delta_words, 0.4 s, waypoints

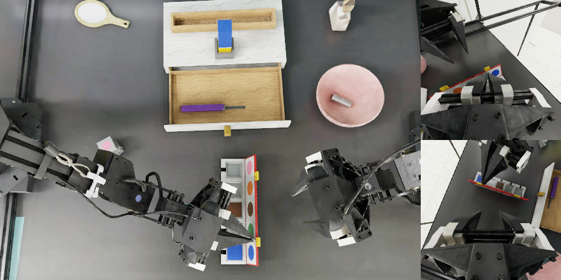R 140 715 50, -59 79 -18, -30 -1 95, 46. L 42 742 -3, 83 48 -29, -39 12 -91, 0. Camera 804, -3 97 24, 100 4 0

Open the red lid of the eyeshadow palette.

R right 0 tipaway 0 open 1 L right 16 down 4 near 4 tipaway 2 cw 1 tipright 1
